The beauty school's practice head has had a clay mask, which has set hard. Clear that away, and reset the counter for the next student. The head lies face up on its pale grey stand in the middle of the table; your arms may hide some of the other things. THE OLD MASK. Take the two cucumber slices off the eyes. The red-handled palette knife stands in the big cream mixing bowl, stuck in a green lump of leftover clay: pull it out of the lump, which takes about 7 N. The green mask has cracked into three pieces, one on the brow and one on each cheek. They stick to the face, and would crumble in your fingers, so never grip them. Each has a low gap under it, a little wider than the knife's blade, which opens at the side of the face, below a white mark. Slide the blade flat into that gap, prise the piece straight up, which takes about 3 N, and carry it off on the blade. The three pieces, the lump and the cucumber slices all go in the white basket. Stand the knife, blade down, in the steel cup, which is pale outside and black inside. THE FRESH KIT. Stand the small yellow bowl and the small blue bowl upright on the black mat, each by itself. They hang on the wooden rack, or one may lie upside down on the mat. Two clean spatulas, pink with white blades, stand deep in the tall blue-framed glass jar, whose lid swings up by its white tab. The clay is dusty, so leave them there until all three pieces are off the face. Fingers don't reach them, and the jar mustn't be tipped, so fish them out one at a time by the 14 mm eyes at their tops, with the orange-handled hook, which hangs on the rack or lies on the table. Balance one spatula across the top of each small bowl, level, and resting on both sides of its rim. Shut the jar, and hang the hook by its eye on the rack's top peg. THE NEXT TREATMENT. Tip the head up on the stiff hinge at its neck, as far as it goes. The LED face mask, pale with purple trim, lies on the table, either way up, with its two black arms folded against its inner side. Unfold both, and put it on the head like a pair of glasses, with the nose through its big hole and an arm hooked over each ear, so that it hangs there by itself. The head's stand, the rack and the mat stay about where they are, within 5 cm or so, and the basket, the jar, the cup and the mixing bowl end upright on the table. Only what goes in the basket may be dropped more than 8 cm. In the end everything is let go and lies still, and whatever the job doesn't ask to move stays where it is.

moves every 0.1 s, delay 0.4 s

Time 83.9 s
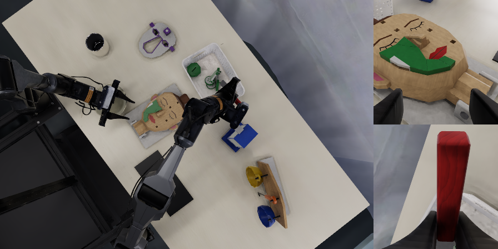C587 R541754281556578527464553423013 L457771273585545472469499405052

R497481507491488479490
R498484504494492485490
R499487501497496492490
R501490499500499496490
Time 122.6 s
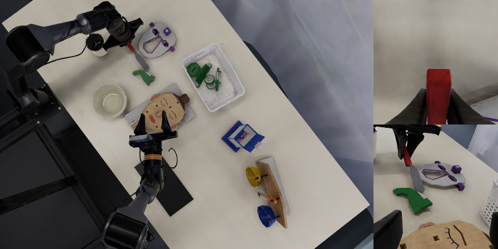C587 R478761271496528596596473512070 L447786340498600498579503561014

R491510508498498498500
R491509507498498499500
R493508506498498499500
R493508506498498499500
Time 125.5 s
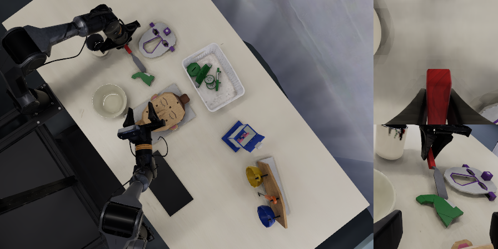C587 R467766277487531594593470522070 L444787338497600498579503561014

L495500493
L496501492
L496501490
L497500490
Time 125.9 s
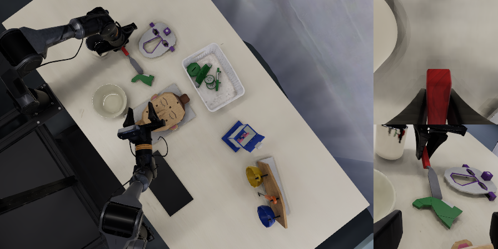C587 R467766277487531594593470522070 L442787336497600498579503561014

L498500490
L499500490
L499501490
L499501490
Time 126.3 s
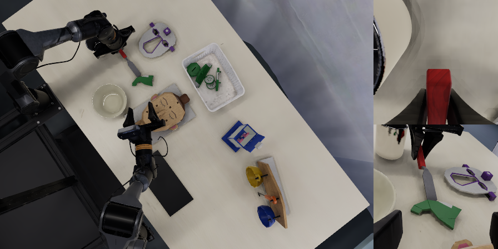C587 R467766277487531594593470522070 L440787333497600498580503560014

L500501490
L501500489
L501500489
L501500490
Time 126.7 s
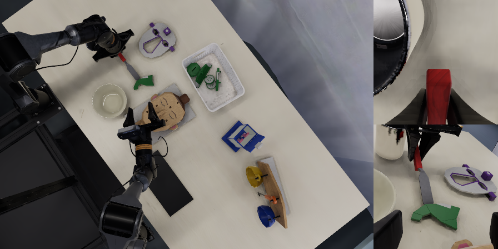C587 R467766278487531594593470522070 L439787330497600498580503560014

L501501493
L501501496
L501500501
L501499505
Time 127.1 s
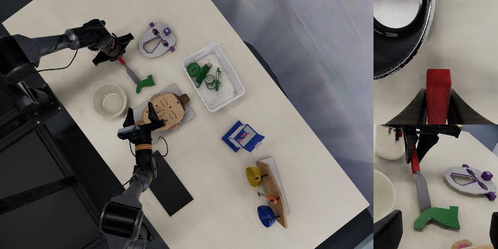C587 R467766278487531594593470522070 L439787327497600499580503560014

L501498510
L502497515
L506499518498502499490
L507503517496504499490
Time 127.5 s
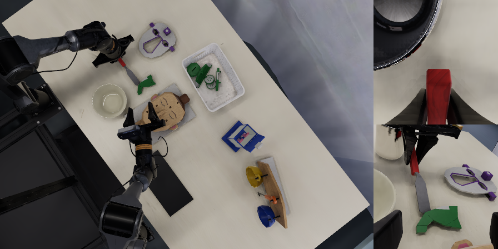C587 R467766278487531594593470522070 L439787326497600499580503560014

L508505513495505499490
L508506510495505498490
L508505507495504498490
L505504505496503499490
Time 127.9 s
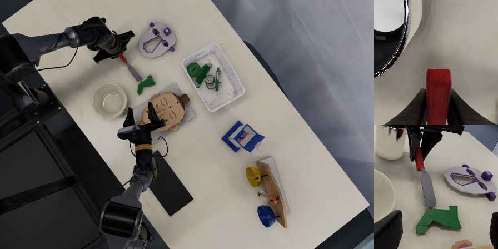C587 R467766277487531594593470522070 L441786330499600499580501560014

L505503504496502499490
L505504505496502499490
L506504506496503499490
L506504506495503498490
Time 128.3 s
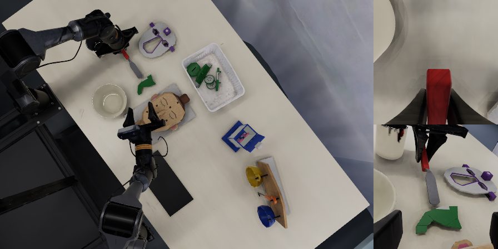C587 R467766278487531594593470522070 L443787334501600496584502555014

L504503504496502499490
L502502502497501499490
L501501501
hold
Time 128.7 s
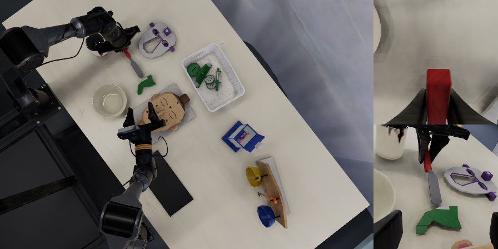C587 R467766278487531594593470522070 L445788335502600493586502552014

hold
hold
hold
hold
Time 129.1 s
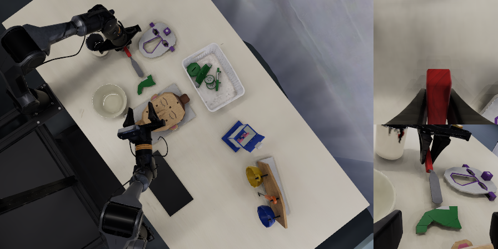C587 R467766278487531594593470522070 L445789336503600492586502551013

hold
hold
hold
L503501500500501500490
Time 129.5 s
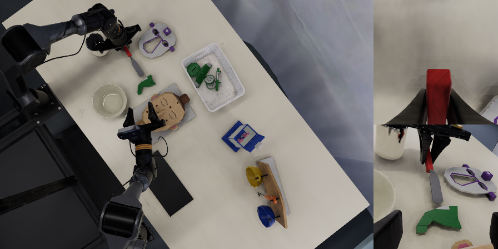C587 R467766278487531594593470522070 L445789336503600491586502551014

L506502499500503500490
L506502498500503500490
L506502495
L505502493
L505502492
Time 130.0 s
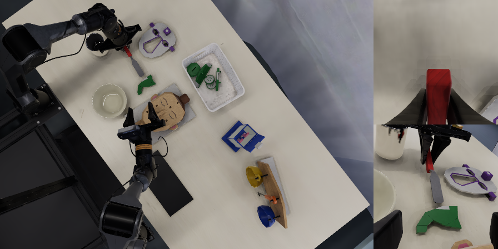C587 R467766278487531594593470522070 L446789336503599490586503551014

L505502492
L505503491
L505503491
L505503490
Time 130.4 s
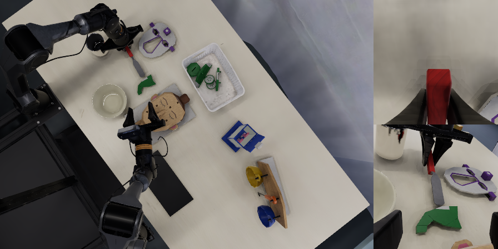C587 R467766278487531594593470522070 L447790335503599490587503549014

L504504490
L503505490
L503505490
L504505490
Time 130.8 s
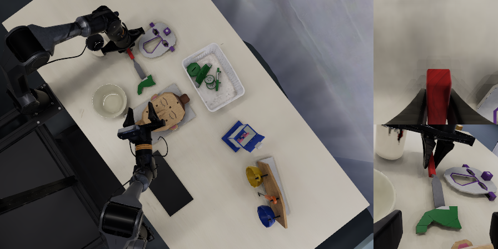C587 R467766278487531594593470522070 L448790333502599490588503548014

L503505490
L503505489
L503506489
L503505491
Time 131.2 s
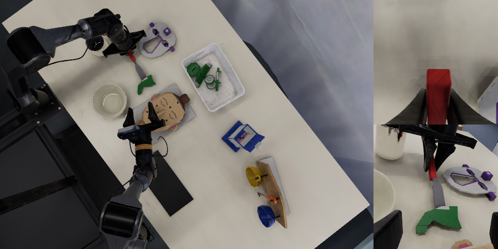C587 R467766278487531594593470522070 L450790331502599490588503548014

L503505491
L503505490
L502505491
L502504490
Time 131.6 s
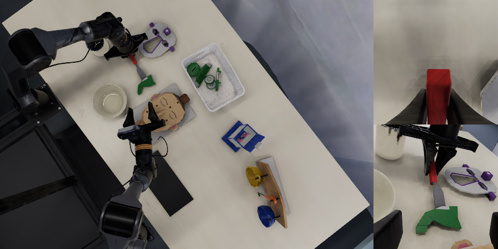C587 R467766278487531594593470522070 L451791329502599490588503548014

L502504490
L502504490
L503503491
L501503493
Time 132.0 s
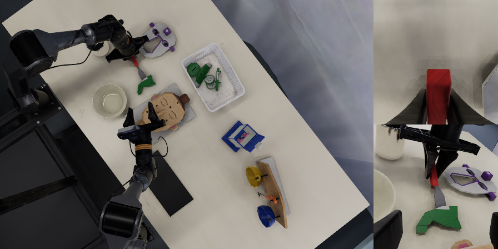C587 R467766278487531594593470522070 L452791327502599490588503548014

L500503495
L500503496
L500503497
L500503497
